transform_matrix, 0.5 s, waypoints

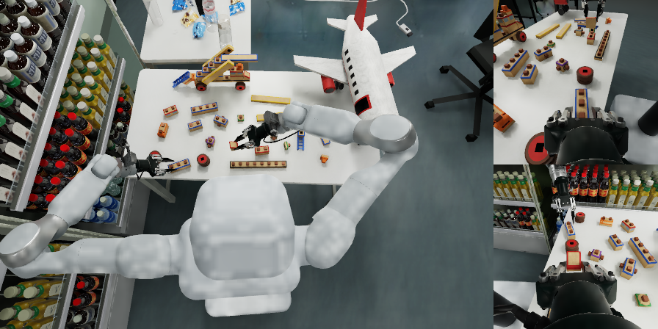R 428 2 131, -9 77 -63, 100 8 -4, 31. L 387 280 46, 20 -68 -71, -96 -27 -1, 41. Camera -27 -25 1216, 32 -1 -95, -6 -100 -1
right matrix: -0.019 0.996 -0.092 0.428 0.627 0.083 0.774 0.002 0.778 -0.043 -0.626 0.131; gripper: 0.031
left matrix: 0.190 -0.962 0.196 0.387 -0.682 -0.273 -0.679 0.280 0.707 -0.005 -0.708 0.046; gripper: 0.041

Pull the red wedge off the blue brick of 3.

right matrix: -0.309 0.795 -0.523 0.402 0.437 0.607 0.664 0.067 0.845 -0.023 -0.534 0.067; gripper: 0.000
left matrix: 0.189 -0.962 0.197 0.387 -0.682 -0.273 -0.678 0.280 0.706 -0.006 -0.708 0.046
